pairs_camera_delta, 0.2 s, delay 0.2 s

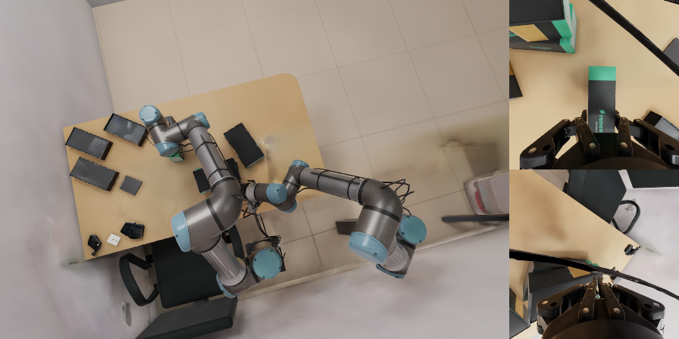R -149 95 1299, -79 2 62, -55 45 -71, 7. L -395 -151 1401, -1 18 98, -97 24 -5, 58. Camera 1441, 0 -18 -98

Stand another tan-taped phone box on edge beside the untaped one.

R: grip=-1 | L: position x=+2 y=-5 z=-36 rotation rx=-0.5 ry=+0.2 rz=+0.5 grip=+30
